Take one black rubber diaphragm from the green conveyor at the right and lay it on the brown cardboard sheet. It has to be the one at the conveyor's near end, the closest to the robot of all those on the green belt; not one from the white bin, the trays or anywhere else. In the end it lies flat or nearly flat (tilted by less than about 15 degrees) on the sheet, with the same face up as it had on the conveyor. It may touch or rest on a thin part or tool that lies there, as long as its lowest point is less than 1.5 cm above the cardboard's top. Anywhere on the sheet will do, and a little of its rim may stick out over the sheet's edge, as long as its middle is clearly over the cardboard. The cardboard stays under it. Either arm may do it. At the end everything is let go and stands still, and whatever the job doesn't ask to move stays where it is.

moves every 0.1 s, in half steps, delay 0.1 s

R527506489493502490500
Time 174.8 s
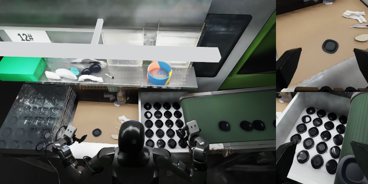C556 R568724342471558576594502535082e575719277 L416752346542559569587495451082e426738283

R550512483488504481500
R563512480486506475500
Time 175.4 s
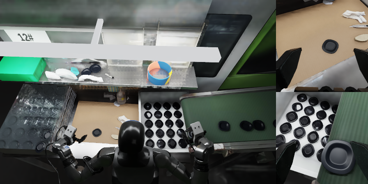C556 R578727338480568571594493533082e573714272 L416752346542559569587495451082e426738283

R528506491494504489500
R522504493497502490500
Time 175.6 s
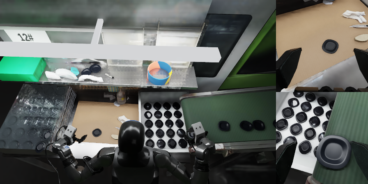C556 R580727337483570569594492532082e572713272 L416752346542559569587495451082e426738283

R521504494496502491500
R518504494496502491500
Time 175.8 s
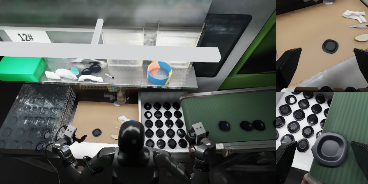C556 R582728336485571569594490532082e572713271 L416752346542559569587495451082e426738283

R518504494497502492500
R516502495497502492500
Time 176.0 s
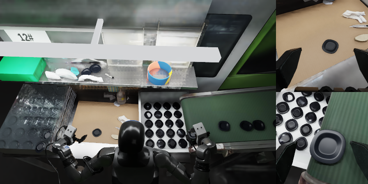C556 R583728336486572568594489531082e572713271 L416752346542559569587495451082e426738283

R516502495498502494500
R510500497
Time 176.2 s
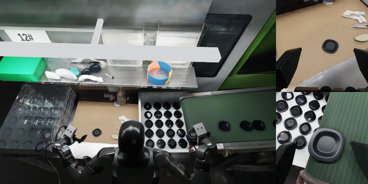C556 R584729335487573567594488531082e572712271 L416752346542559569587495451082e426738283

R504498499
hold
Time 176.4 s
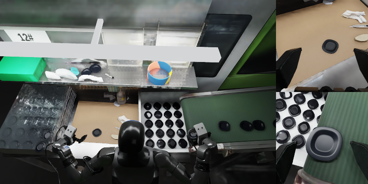C556 R584729336487573567594488531082e572712271 L416752346542559569587495451082e426738283

hold
hold
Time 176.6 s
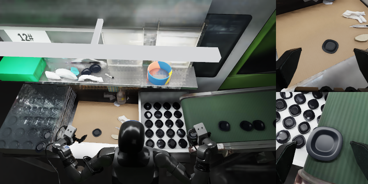C556 R584729335487573567594488531082e572712271 L416752346542559569587495451082e426738283

R504506505
R504512509499500496500
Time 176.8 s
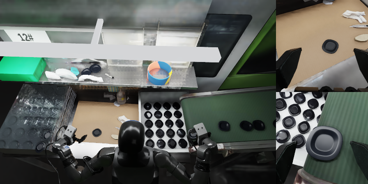C556 R585729335488573567594487531082e572712271 L416752346542559569587495451082e426738283

R503514510
R500514507
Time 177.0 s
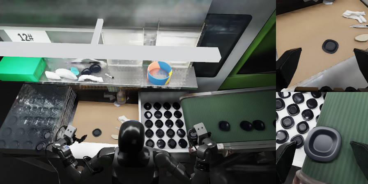C556 R585730336489574567594486530082e572713271 L416752346542559569587495451082e426738283

R499514506
R499514506
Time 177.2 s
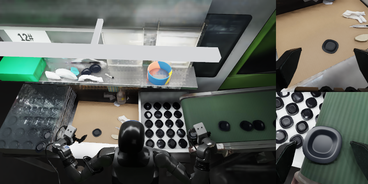C556 R585731337489574567594486531082e572713271 L416752346542559569587495451082e426738283

R501516504
R500514503
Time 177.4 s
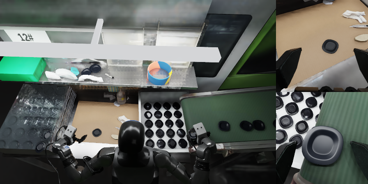C556 R585733337489574567594486531082e572714271 L416752346542559569587495451082e426738283

R500510503502500499494
R500506503502500499494
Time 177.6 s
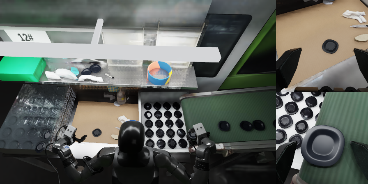C556 R585734337489574567594486530080e572714271 L416752346542559569587495451082e426738283

R500502500500500500487
R500502500499500498487
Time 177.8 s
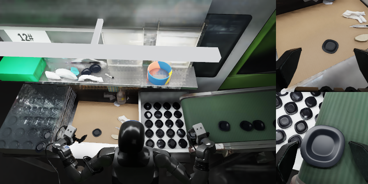C556 R586734337490573567594486530072e572715271 L416752346542559569587495451082e426738283

R499502498500500500487
R497502500500500500487
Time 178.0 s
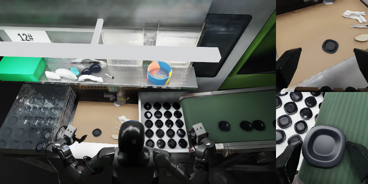C556 R586734337490573567594485530066e572715271 L416752346542559569587495451082e426738283

R497500500498500501487
R499502498498500501494
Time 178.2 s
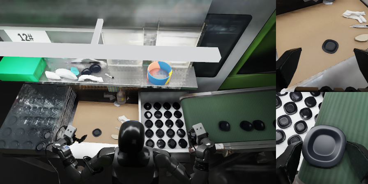C556 R586734337490573567594485530065e572715271 L416752346542559569587495451082e426738283

R500500500498500501494
R500500500500500500494
